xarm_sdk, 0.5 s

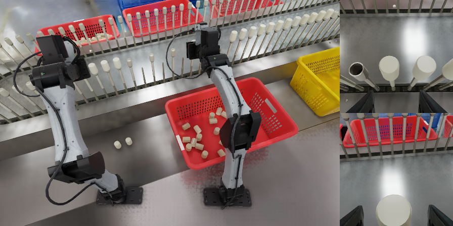R 583 -93 350, 91 22 -36, 23 -97 0, 61. L 376 357 398, 73 26 -63, 33 -94 0, 43. Camera -116 -4 874, 54 3 -84, 2 -100 -2
right.set_servo_cartesian([583.1, -92.9, 350.2, 179.8, -68.7, 13.7])
right.set_gripper_position(529)
left.set_servo_cartesian([375.6, 357.0, 397.6, 180.0, -51.2, 19.4])
left.set_gripper_position(376)

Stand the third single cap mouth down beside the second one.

right.set_servo_cartesian([583.1, -93.0, 352.0, 179.8, -68.8, 13.7])
right.set_gripper_position(484)
left.set_servo_cartesian([375.6, 357.0, 397.6, 180.1, -51.0, 19.3])
left.set_gripper_position(379)
